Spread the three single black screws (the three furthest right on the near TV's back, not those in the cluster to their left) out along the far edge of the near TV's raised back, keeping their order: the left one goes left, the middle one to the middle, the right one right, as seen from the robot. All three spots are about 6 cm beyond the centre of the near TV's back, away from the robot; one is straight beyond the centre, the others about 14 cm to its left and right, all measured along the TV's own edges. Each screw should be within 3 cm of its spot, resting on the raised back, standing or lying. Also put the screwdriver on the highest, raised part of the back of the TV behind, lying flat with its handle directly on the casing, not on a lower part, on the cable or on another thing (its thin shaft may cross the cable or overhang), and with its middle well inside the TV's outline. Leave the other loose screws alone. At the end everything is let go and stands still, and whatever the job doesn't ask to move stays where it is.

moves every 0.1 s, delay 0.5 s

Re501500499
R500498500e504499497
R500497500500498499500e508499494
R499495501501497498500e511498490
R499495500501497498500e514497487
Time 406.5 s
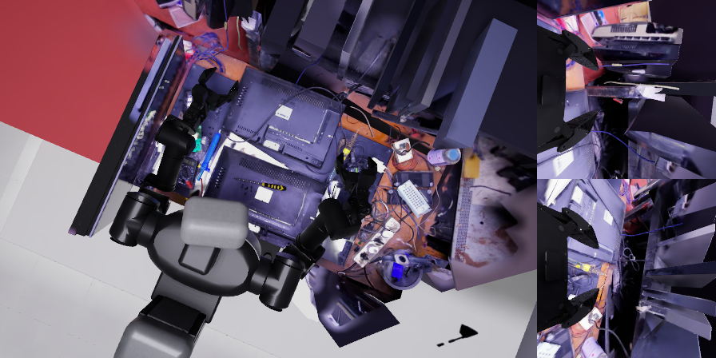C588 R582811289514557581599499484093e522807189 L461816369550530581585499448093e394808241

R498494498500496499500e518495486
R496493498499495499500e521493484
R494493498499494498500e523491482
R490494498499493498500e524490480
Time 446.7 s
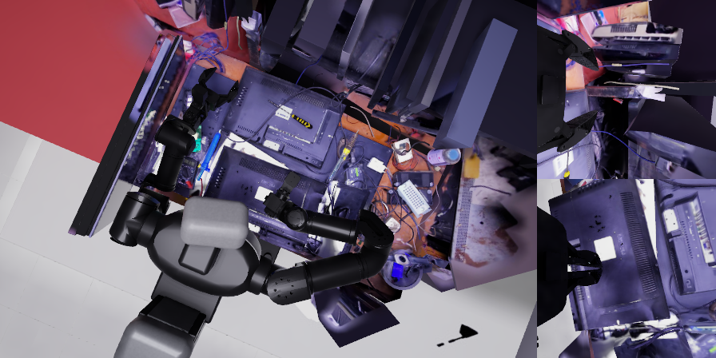C588 R507843240500600498583499444003e579745207 L461816369550530581585499448093e394808241

R518506505
R520507506
R516505505
R514504505
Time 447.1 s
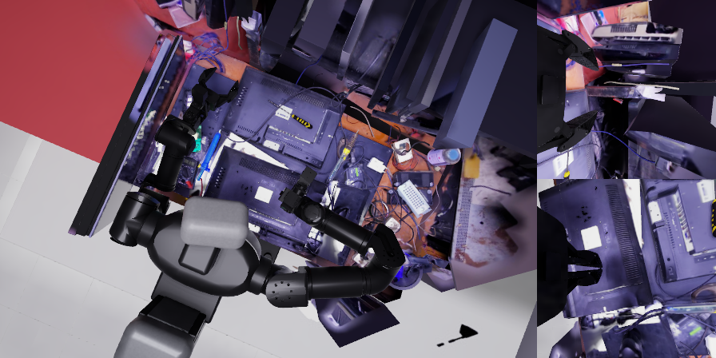C588 R521842244500600499582499443003e582739196 L461816369550530581585499448093e394808241

R512504504
R510503504
R507502503
R504503502e500504496
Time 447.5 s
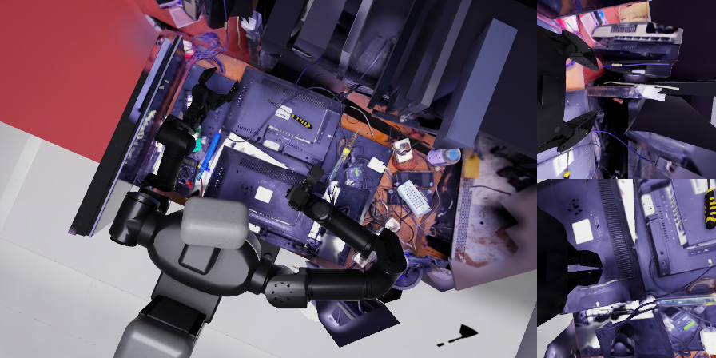C588 R527844246500600499582500443003e583738194 L461816369550530581585499448093e394808241

R503505501e500505498
R502506501
R501505502
R501503501
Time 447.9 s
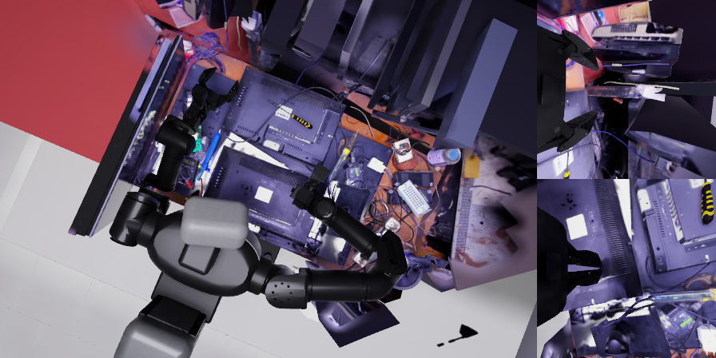C588 R531845247500600499582499443003e583738192 L461816369550530581585499448093e394808241

hold
hold
hold
hold
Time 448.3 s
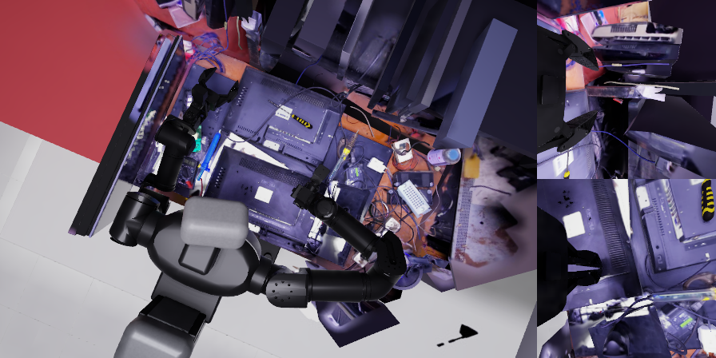C588 R531847247500600499582500443003e583739192 L461816369550530581585499448093e394808241

hold
hold
R500500501501500500514
R500500501501500500510
R499500499500500501508
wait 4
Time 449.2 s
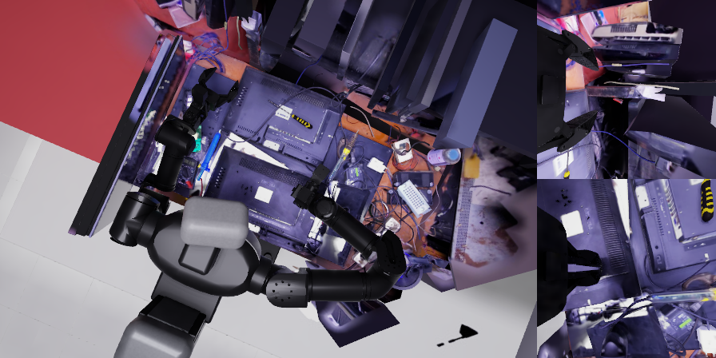C588 R532848247501600500582500443008e583739192 L461816369550530581585499448093e394808241

R500491501
R500481500
R500466502
R500457503
R500462505
R500471504
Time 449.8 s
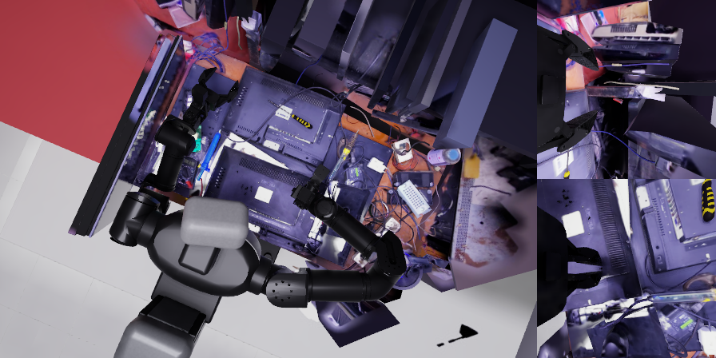C588 R532847247500600500582500443013e583739191 L461816369550530581585499448093e394808241

R500485502
R500494502
hold
hold
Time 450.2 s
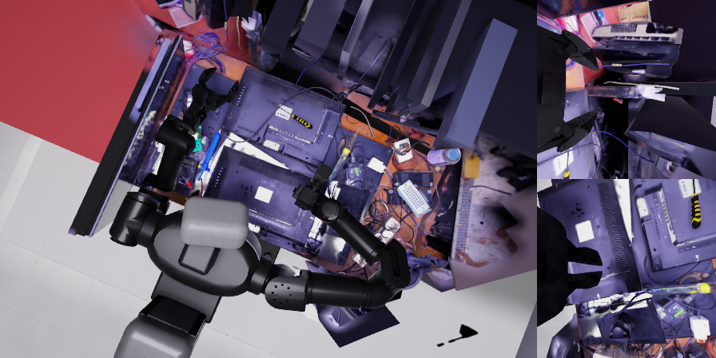C588 R532835246500600499582500443013e583736187 L461816369550530581585499448093e394808241

hold
hold
hold
hold
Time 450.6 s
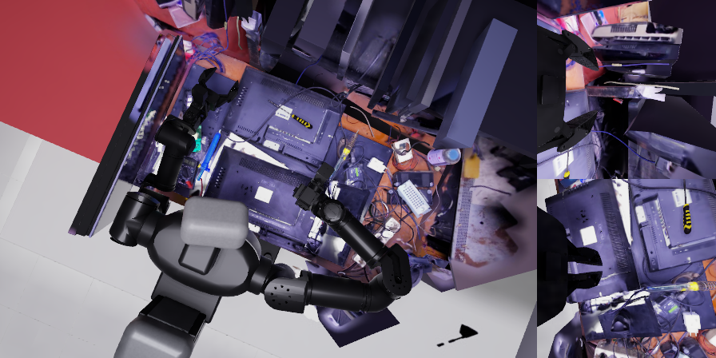C588 R532829247500600500582500443013e583734185 L461816369550530581585499448093e394808241

hold
hold
hold
hold
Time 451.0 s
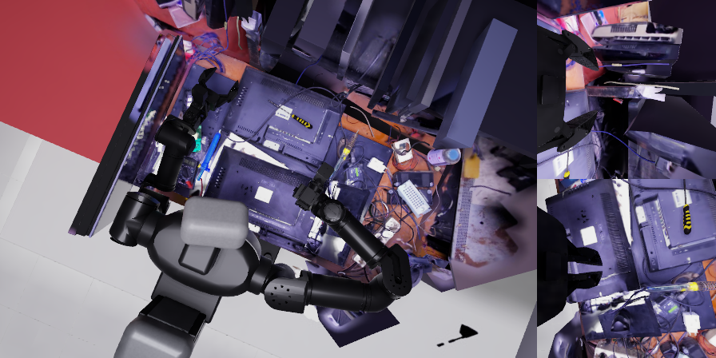C588 R532829247500600500582500443013e583734185 L461816369550530581585499448093e394808241

hold
hold
hold
hold
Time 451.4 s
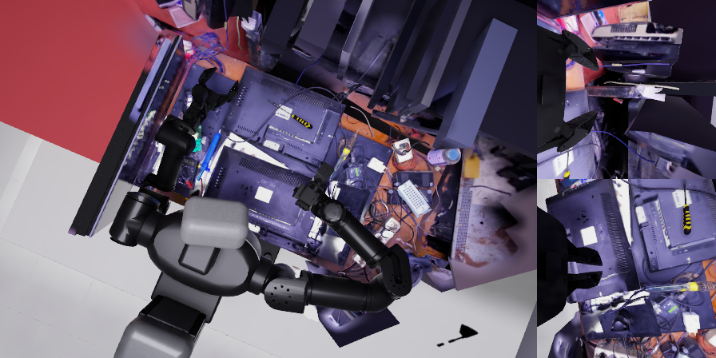C588 R532829247500600500582500443013e583734185 L461816369550530581585499448093e394808241

hold
hold
hold
hold
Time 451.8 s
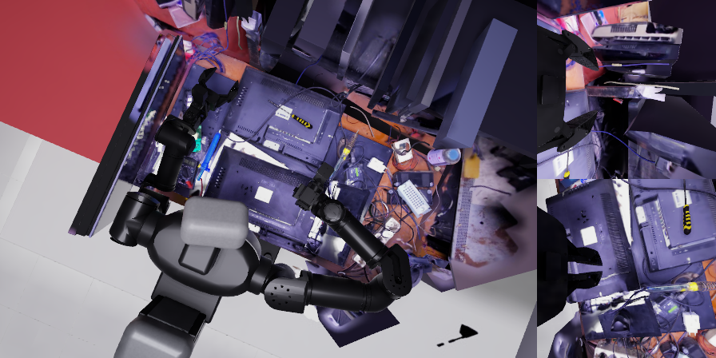C588 R532829247500600500582500443013e583734185 L461816369550530581585499448093e394808241

done
